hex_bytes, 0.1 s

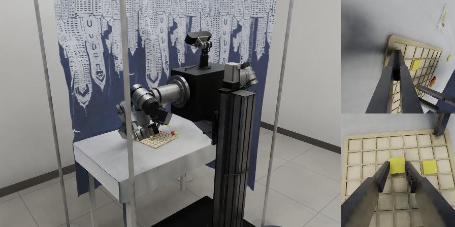R -121 818 1828, -38 83 -40, -71 2 71, 24. L -235 835 1827, 23 83 50, 36 -55 75, 0. Camera 856, 0 34 94, 100 0 0

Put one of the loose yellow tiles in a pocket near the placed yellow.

80B8037F87FB8067FDDDE8048067FF800800800FFF
